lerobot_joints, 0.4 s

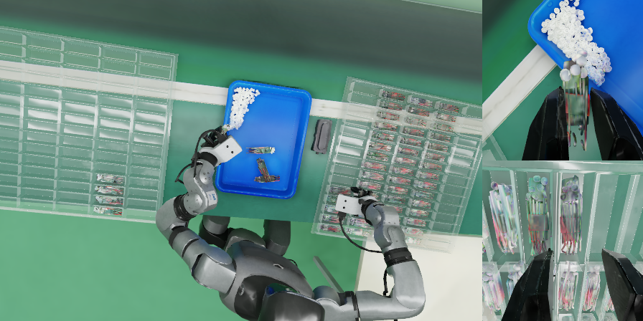R joints -105 -76 126 -7 30 7 42, 259 -215 57, 4 9 -100, 97 25 6, 38. L joints -13 46 8 -43 10 82 -47, 288 227 88, 69 -12 -71, -44 -86 -28, 19. Camera 341 302 991, -12 -17 -98, 39 -91 11
{"right_j1.pos": -105.0, "right_j2.pos": -75.6, "right_j3.pos": 125.6, "right_j4.pos": -7.4, "right_j5.pos": 29.8, "right_j6.pos": 7.5, "right_j7.pos": 41.9, "right_grip.pos": 47, "left_j1.pos": -13.0, "left_j2.pos": 45.6, "left_j3.pos": 7.9, "left_j4.pos": -42.9, "left_j5.pos": 9.8, "left_j6.pos": 82.2, "left_j7.pos": -47.0, "left_grip.pos": 24}

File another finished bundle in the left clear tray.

{"right_j1.pos": -105.0, "right_j2.pos": -75.6, "right_j3.pos": 125.6, "right_j4.pos": -7.4, "right_j5.pos": 29.8, "right_j6.pos": 7.5, "right_j7.pos": 41.9, "right_grip.pos": 48, "left_j1.pos": -18.2, "left_j2.pos": 33.7, "left_j3.pos": 22.6, "left_j4.pos": -28.0, "left_j5.pos": 19.9, "left_j6.pos": 81.1, "left_j7.pos": -29.7, "left_grip.pos": 0}
